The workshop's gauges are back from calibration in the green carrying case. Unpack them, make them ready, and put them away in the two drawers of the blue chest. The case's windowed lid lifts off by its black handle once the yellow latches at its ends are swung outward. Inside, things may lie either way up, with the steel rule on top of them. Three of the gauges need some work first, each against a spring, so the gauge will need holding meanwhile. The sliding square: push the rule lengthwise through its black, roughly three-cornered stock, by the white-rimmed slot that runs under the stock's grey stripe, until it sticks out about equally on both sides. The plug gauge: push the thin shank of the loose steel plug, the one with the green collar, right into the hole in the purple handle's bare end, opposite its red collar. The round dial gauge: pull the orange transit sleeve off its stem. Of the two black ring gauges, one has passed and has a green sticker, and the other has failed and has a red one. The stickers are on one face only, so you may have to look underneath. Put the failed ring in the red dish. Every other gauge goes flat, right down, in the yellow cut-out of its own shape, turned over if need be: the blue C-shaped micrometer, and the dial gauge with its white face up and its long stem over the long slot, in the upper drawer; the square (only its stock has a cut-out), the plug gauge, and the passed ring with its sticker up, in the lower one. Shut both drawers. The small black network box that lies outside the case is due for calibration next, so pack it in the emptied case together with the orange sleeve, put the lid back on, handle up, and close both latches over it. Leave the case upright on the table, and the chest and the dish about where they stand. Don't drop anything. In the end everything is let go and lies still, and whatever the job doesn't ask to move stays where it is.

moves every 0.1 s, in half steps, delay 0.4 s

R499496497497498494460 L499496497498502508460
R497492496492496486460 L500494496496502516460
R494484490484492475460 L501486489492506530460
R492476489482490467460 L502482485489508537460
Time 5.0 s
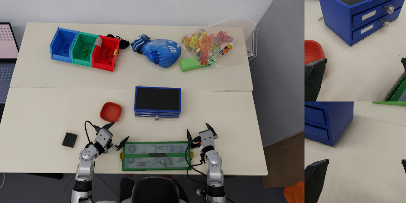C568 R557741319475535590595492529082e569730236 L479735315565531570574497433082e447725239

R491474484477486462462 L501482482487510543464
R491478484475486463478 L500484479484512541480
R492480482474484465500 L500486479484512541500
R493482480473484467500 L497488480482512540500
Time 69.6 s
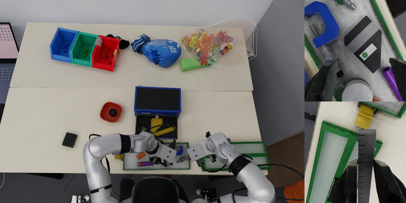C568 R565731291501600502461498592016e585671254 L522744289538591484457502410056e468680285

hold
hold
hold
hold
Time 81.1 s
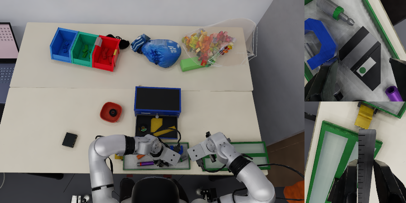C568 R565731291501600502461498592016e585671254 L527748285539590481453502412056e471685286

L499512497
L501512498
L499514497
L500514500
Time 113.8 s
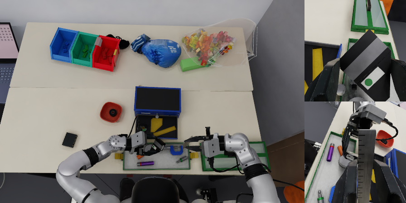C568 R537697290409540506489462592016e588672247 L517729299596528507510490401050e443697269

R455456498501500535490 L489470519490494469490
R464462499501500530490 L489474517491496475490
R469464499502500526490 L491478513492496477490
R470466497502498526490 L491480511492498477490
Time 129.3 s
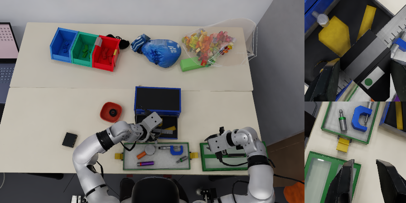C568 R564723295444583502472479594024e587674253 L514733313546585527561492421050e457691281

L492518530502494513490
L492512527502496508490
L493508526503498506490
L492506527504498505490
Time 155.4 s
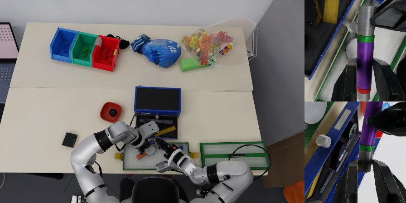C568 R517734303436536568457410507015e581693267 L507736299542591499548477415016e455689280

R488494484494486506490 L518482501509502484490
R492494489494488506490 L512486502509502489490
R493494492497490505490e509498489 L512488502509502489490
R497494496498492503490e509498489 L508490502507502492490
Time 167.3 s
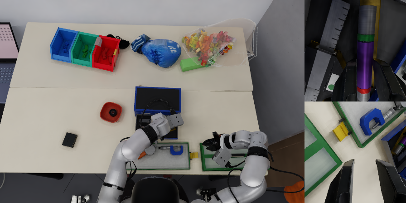C568 R564730295443582503428448545024e584679261 L522747317513599508536503407016e492688284

L512498500
L512502500
L512504500
L513508498
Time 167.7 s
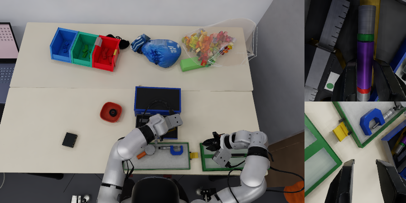C568 R564730295443582503428448545024e584679261 L522747317515598509537503407016e489688285

L512506495
L512504495
L511504492
L511504492
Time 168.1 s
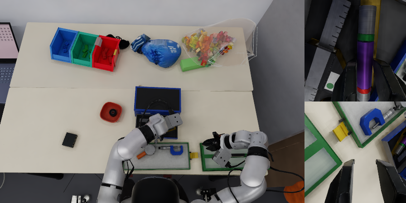C568 R564730295443582503428448545024e584679261 L522748317515598510537503407016e489688285

L511506492
L511504492
L511504492
L511506492
L510504494
L508502493
L506496497
L504494497
L503492499
L504490500499500497490
L509490500502496497490
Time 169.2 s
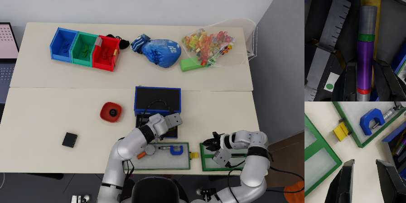C568 R564730295443582503428448545024e584679261 L522748318516598510537504407016e489688285

L514490499505494496490
L517490498506494494490
L517490498503496495490
L515494497
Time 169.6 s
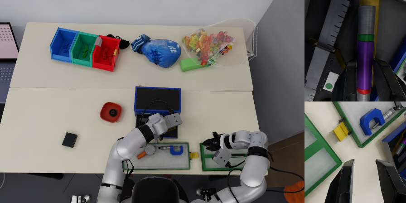C568 R564730295443582503428448545024e584679261 L521748317516598509537502407016e489688285

L513496498
L513498498
L512502500501502494490
L512504500500502496490
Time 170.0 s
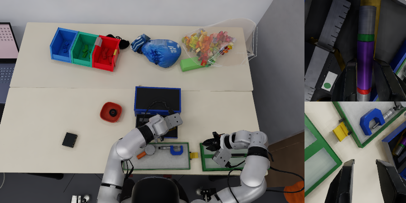C568 R564730295443582503428448545024e584679261 L522747317516598512540505409016e488689285

L513508498498502495490
L512506495
L512504495
L511506492
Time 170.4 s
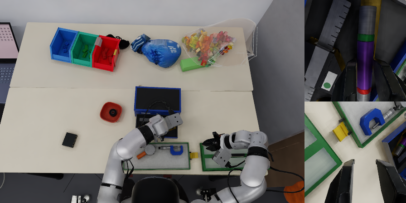C568 R564730295443582503428448545024e584679261 L522748318516598513541505409016e488689285

L511506492
L512504491
L512504491
L512504491
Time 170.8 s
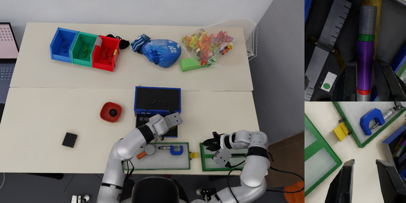C568 R564730295443582503428448545024e584679261 L522748318516598513541506409016e489689285

L512504491
L509502491
L508500493
L507496495
L503492499
L503490499
L503488504
L507488504505502496490
L513488505507502495490
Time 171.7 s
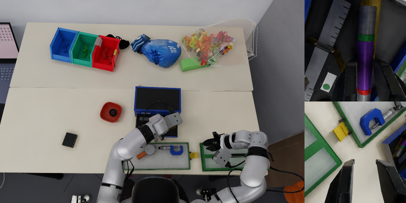C568 R564730295443582503428448545024e584679261 L522748318517598513541505409016e489689285

L517488502506502494490
L516490500503502495490
L514494499503502495490
L514496499501502494490
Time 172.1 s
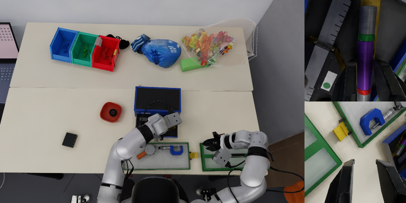C568 R564730295443582503428448545024e584679261 L522748318517598513540505409016e488689285

L513496501
L513500501
L513502501
L512506500
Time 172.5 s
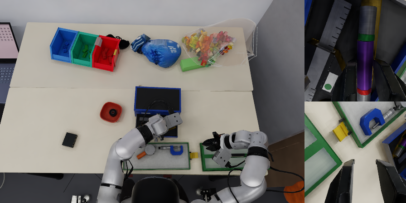C568 R564730295443582503428448545024e584679261 L522748318517597514540506408016e488689285

L511506497
L512506495
L511506492
L511504492
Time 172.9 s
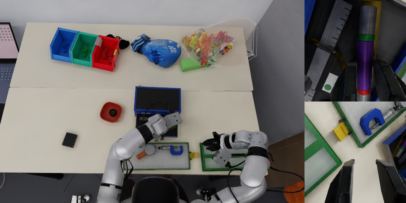C568 R564730295443582503428448545024e584679261 L522748319518597515541506409016e488689285

L512504491
L510506490
L510506490
L510504490
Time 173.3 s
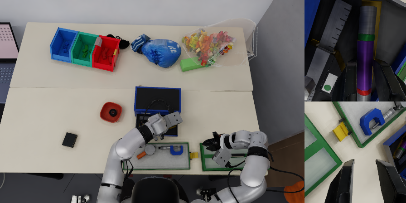C568 R564730295443582503428448545024e584679261 L522748320519597516541507409016e488689285

L509502491
L508502493
L505496496
L504492497
L503490499
L503488502
L507488504504502497490
L510488506507502495490
L512488502507504495490
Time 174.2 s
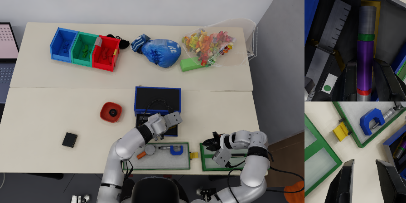C568 R564730295443582503428448545024e584679261 L522748319519597514540505408016e487689285

L513490501506502494490
L513492501
L512494500
L512496500
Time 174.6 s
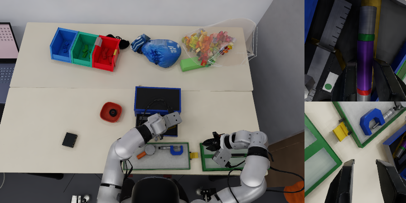C568 R564730295443582503428448545024e584679261 L522748319519597515539506408016e487689285

L512500500
L512504500
L513506498
L514506496
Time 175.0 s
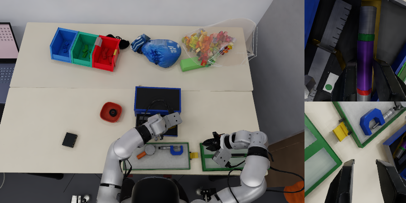C568 R564730295443582503428448545024e584679261 L522748320519597517539508408016e486689285

L513506493
L511506492
L512506491497504496490
L512506491497504498490
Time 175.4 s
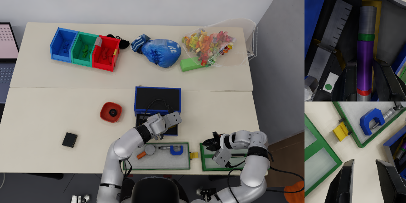C568 R564730295443582503428448545024e584679261 L522748321520596518540509409016e486689285

L512506491
L509504491
L510504490496502495490
L510504490496502495490
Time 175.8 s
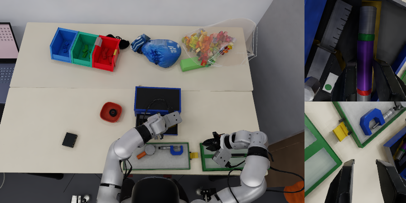C568 R564730295443582503428448545024e584679261 L522748321520596518540509409016e486689285

L509502491496502495490
L508500493
L505496496
L504492497
L503490499
L503488502
L507488504504502497490
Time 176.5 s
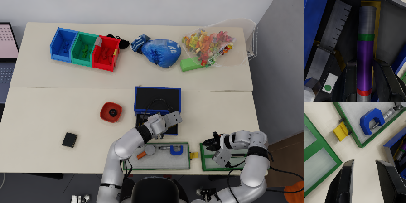C568 R564730295443582503428448545024e584679261 L523748321520596518539509409016e487689285

L510488506508502498490
L513488505508504498490
L512490502505502496490
L511492501
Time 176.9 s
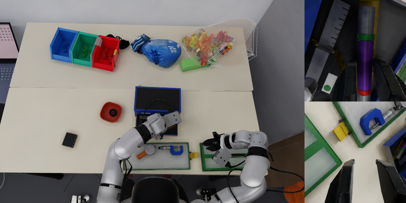C568 R564730295443582503428448545024e584679261 L522748320521597515539506408016e486689285

L513494501
L512496502
L512500502
L512502502
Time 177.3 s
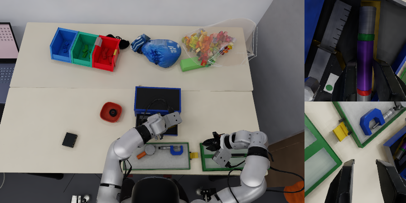C568 R564730295443582503428448545024e584679261 L522748321520596518538509408016e486689285

L512506500
L511506497
L513506493
L511506492
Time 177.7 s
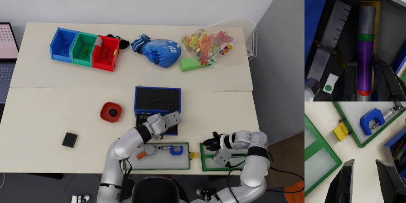C568 R564730295443582503428448545024e584679261 L522748321521596519539509408016e486689285

L511504492
L510504490
L510506490
L510506490
